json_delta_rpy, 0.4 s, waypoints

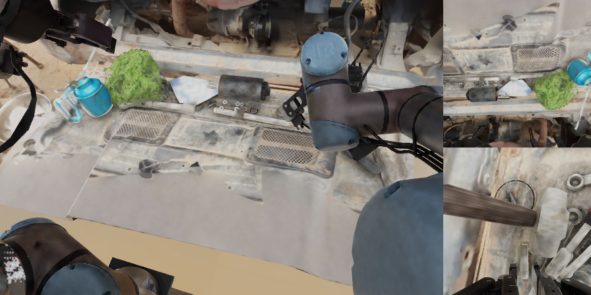R 563 -30 82, 29 -7 -95, -94 -21 -27, 21. L 373 360 445, 47 -2 -88, 2 100 0, 87. Camera 76 2 787, 41 24 -88, 27 -95 -13

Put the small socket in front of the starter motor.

{"right": {"position": {"x": 7.5, "y": -0.4, "z": -26.1}, "rotation": {"roll": -0.1, "pitch": 0.1, "yaw": 0.1}}}
